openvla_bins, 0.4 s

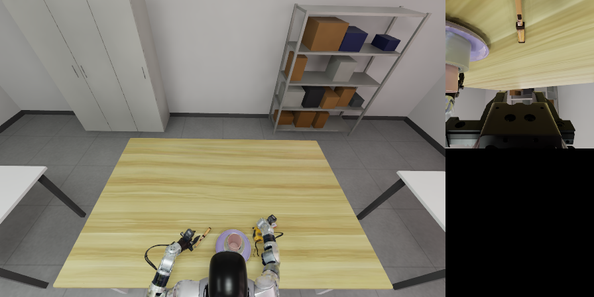R 276 473 1135, 37 40 84, -62 -57 55, 42. L -138 451 976, 54 -10 83, -77 -47 44, 31. Camera 1144, 2 -71 -71

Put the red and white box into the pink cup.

129 124 123 128 128 127 0 128 128 128 128 128 128 96
